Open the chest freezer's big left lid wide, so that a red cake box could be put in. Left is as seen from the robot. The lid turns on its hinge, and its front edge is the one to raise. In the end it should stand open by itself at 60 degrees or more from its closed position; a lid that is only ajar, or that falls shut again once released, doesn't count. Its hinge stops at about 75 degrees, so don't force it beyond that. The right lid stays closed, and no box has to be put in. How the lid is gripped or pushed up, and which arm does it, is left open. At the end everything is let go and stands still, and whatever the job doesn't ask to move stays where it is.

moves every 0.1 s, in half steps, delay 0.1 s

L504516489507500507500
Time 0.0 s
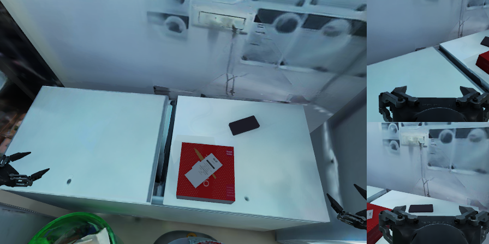C560 R626679293474528592596501527104e603695152 L372680317548558566582498442104e377667189

L507532478512502516500
L513548467517502522500e546502428
L518556466521504527500e556506418
L515544471510502518500
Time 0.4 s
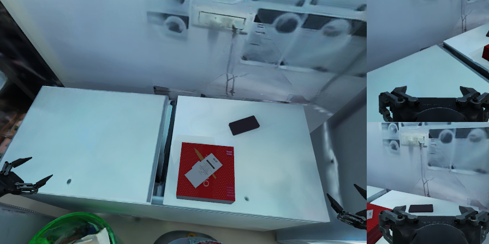C560 R626679293474528592596501527104e603695152 L372689311539556573580519443104e385670178

L518542476513502518500
L515552471520504525500
L514538477513502515500
L518534484515502516500
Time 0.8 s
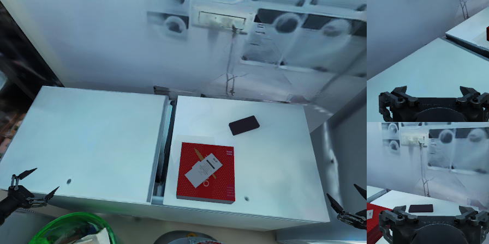C560 R626679293474528592596501527104e603695152 L374697306533554578576534445104e394676169

L514550477521504527500
L518562468524504527500
L518558476524504527500
L517556477524502527500
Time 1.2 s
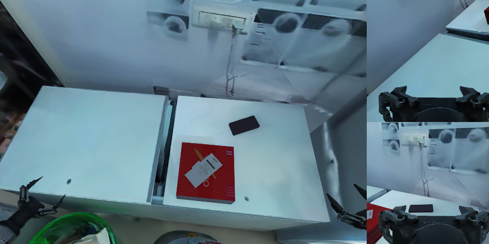C560 R626679293474528592596501527104e603695152 L375710300522546586564560452104e409687160

L517556480525502528500
L517556483525502528500
L515554487524504527500
L512552489524504527500
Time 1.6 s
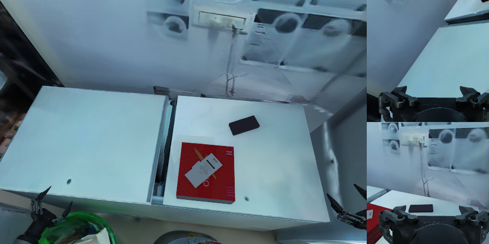C560 R626679293474528592596501527104e603695152 L378720297516536592549578461104e423700158

L506552489525502526500
L506554492525500526500
L505554493527500527500e502454475
L504552496527502527500e441380451
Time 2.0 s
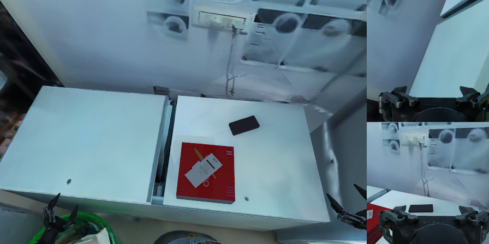C560 R626679293474528592596501527104e603695152 L378730296510520597530593478104e433708158

L512568487524506533500e419374460
L519580483525506534500e457454490
L521576484526506533500e485512510
L515558490520506522500
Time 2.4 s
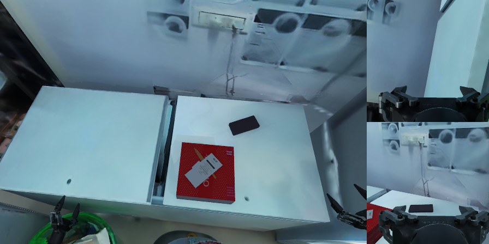C560 R626679293474528592596501527104e603695152 L380740294509508599510599491104e428701156

L501540499511502509500
L496526501505500506500e471494507
L499526501503498503500e459476502
L501526499501500504500
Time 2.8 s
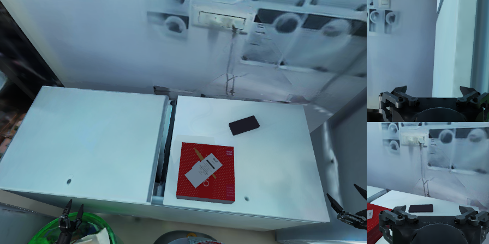C560 R626679293474528592596501527104e603695152 L380746295510503599504600497104e425704158

L501522499
L497514503503500503500e461478505
L499512501e449464505
L503518497
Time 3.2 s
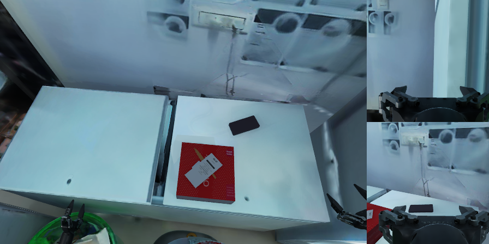C560 R626679293474528592596501527104e603695152 L380749295510501600502600499104e420701159

L500516497501500501500
L499510501e465480509
L499506501e466476506
L503506497
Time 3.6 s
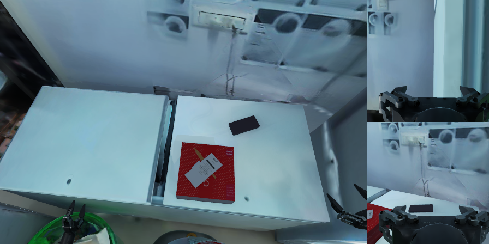C560 R626679293474528592596501527104e603695152 L381751295510501599501600499104e415698160

L500504497
hold
hold
L500508503
L499514508
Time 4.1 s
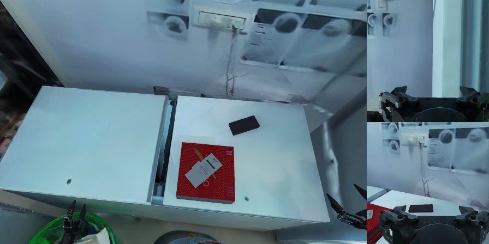C560 R626679293474528592596501527104e603695152 L380752295510501600501600499104e413697161

L501512510e474492513
L501506513e468484512
L502508509
L503504513
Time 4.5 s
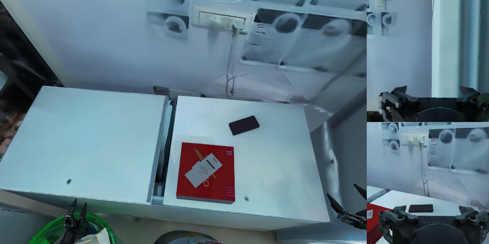C560 R626679293474528592596501527104e603695152 L381753297510501600501600499104e409696163

L502502520
L503498524e479496513
L504496523e477494513
L506498516
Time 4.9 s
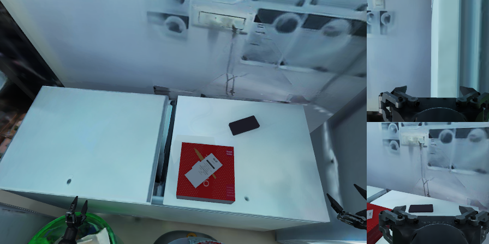C560 R626679293474528592596501527104e603695152 L381753301510501600501600499104e407697164

L505500514
L503498519
L504496520
L505496517
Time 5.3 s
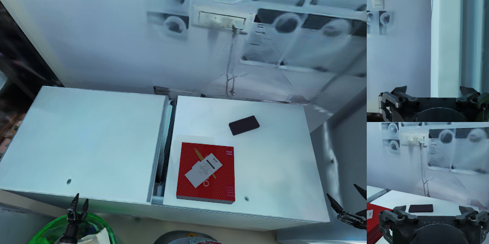C560 R626679293474528592596501527104e603695152 L381754304510501600501600499104e405697166

L505496514e488498508
L503496513e488496508
L503498513
L504498510
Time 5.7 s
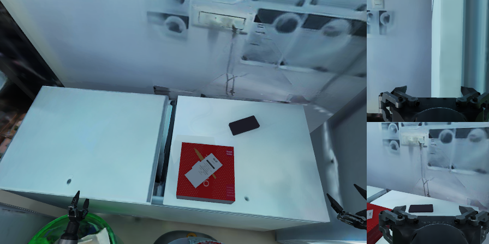C560 R626679293474528592596501527104e603695152 L381753306510501600501600499104e404697167

L502498509
L501498504
hold
hold
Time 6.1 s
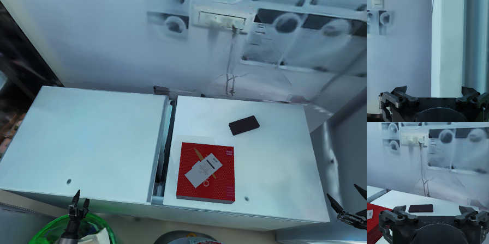C560 R626679293474528592596501527104e603695152 L381753307510501600501600499104e403697167

hold
L503494503
L503492503
L501484504
L500480503
L500466503
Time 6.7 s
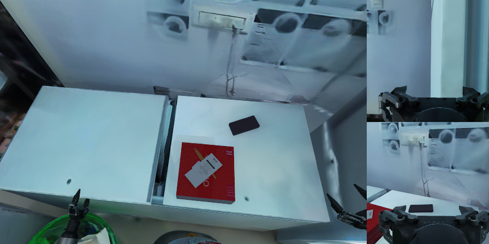C560 R626679293474528592596501527104e603695152 L382753307510503599501600497104e403696167

L498452504
L500434506506500500500
L499424508506500500500
L499412508508500501500
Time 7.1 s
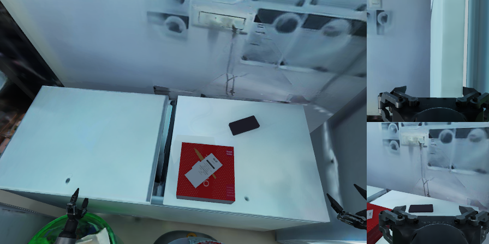C560 R626679293474528592596501527104e603695152 L382747307510505599501600495105e403691165

L501404510508500501500
L500388516508500501500
L500376518508500501500
L501368523511500501500
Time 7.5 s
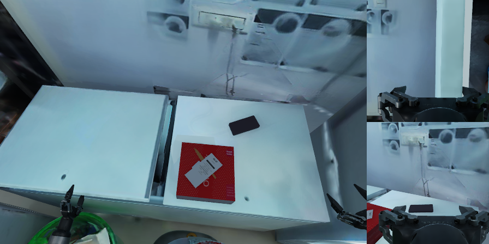C560 R626679293474528592596501527104e603695152 L382730309510506599501600494106e404682162

L504368526511500501500
L504370531511500501500
L505368533511500501500
L508370536510502502500
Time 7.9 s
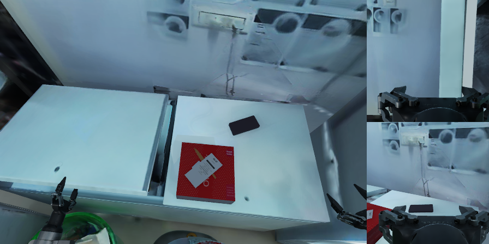C560 R626679293474528592596501527104e603695152 L382714312509506599502600494106e404674160

L509372537510502502500
L510374542510502502500
L512378543510500502500
L513382545508502503500
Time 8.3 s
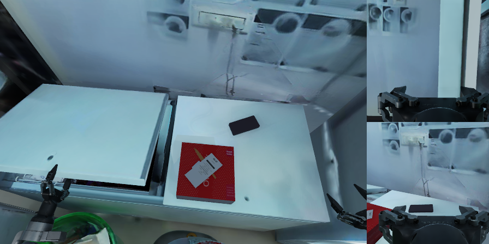C560 R626679293474528592596501527104e603695152 L382694319509505599502600495106e401668161

L513386545507502502500
L513388548507502502500
L514390549507502502500
L514394552507502502500
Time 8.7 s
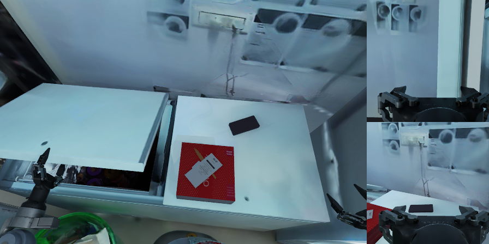C560 R626679293474528592596501527104e603695152 L382676328509504599502600495106e396664166

L515396553507502502500
L516400555507502502500e456510544
L515404556507502502500e453514550
L513402557507502502500
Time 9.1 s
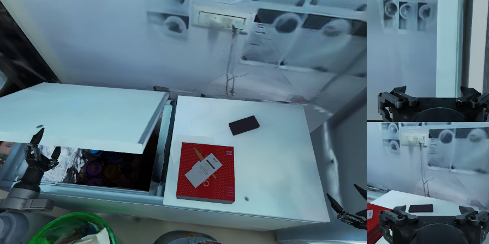C560 R626679293474528592596501527104e603695152 L384660339509504600501600496106e387663174

L513404560507502502500
L515408562506502500500
L513412563
L513416566506504500500
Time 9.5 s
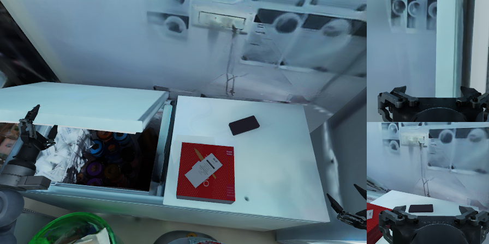C560 R626679293474528592596501527104e603695152 L385645352509503600501600496106e378663188

L514418567506502500500e456512592
L513422569e460514600
L511422570
L511426573
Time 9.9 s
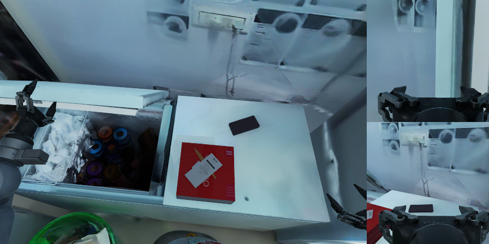C560 R626679293474528592596501527104e603695152 L387632366509503600501600497106e370664207

L511428573
L511432576
L509434577
L508442573
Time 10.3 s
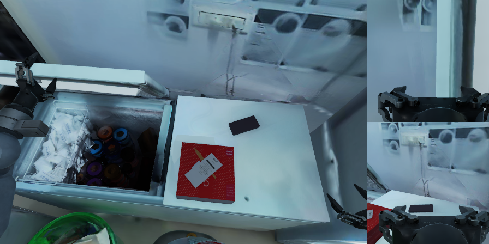C560 R626679293474528592596501527104e603695152 L389620381509502600500600498106e366665228

L507450566
L505460551
L506464549
L504468547
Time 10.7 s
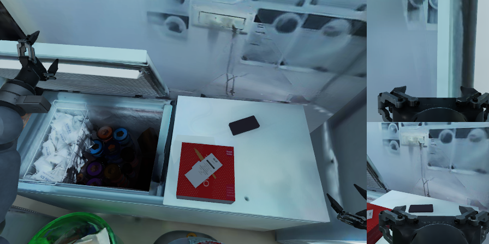C560 R626679293474528592596501527104e603695152 L391613395509502600501600498106e367665246

L503470543
L502476533e508480533
L501480528e506478522
L501482523
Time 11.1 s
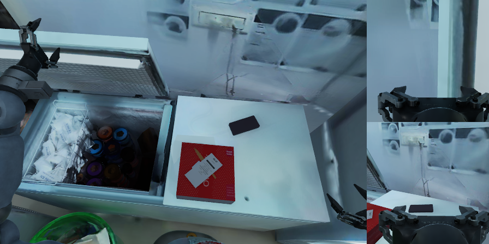C560 R626679293474528592596501527104e603695152 L391609401510502600501600498106e369663254

L500484518
L501486513
L499488511
L501488510
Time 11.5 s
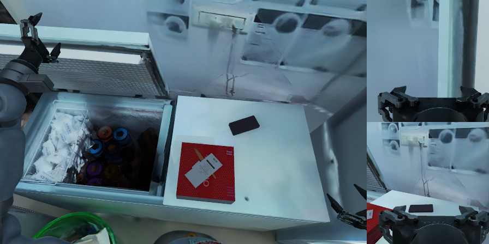C560 R626679293474528592596501527104e603695152 L391608404510502600501600498106e370662257

L501488510
L499490508
L499490508
L500490506
